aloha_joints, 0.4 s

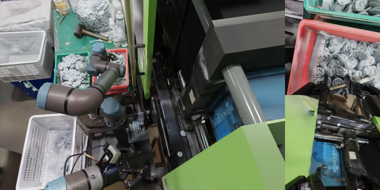R joints 171 -133 110 -102 -142 49, 116 -73 558, 84 22 -50, -26 97 0, 52. L joints 157 -110 144 -127 -92 65, 3 620 88, 6 2 -100, -4 100 1, 42. Camera 103 -173 1318, 8 43 -90, 98 -18 0
[2.737, -1.914, 2.520, -2.217, -1.609, 1.137, 0.48, 2.983, -2.316, 1.921, -1.779, -2.478, 0.861, 0.60]

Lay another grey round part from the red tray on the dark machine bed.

[2.749, -1.808, 2.513, -2.289, -1.586, 1.083, 0.47, 2.983, -2.316, 1.921, -1.779, -2.478, 0.861, 0.60]
